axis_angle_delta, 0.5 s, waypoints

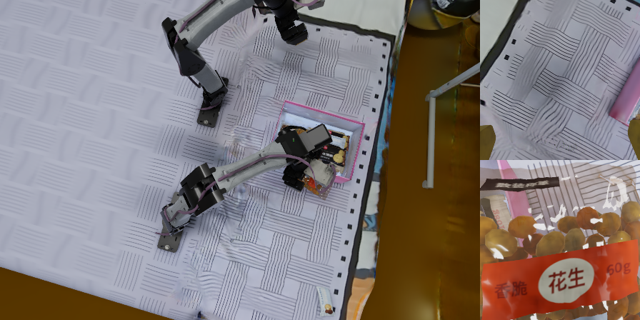R 378 29 145, 44 -13 -89, -26 -97 1, 83. L 218 407 321, 44 26 -86, 51 -86 0, 94. Camera 215 -168 1097, -5 19 -98, 96 27 0

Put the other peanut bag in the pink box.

right position: -4.3 15.1 -2.8; rotation: 0.24 -0.33 0.92 14.5; gripper: 7.9
left position: 0.0 0.0 0.0
